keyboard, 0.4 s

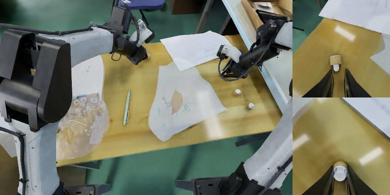R 340 533 387, -33 93 15, 45 2 89, 21. L 2 505 451, 52 75 40, 65 -4 -76, 19. Camera 551, 2 89 45, 100 -3 0

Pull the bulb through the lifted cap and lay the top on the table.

R> a11 r56 s7 i1 q6 j7 x21 L> d2 r18 s32 i3 e5 l6 x1
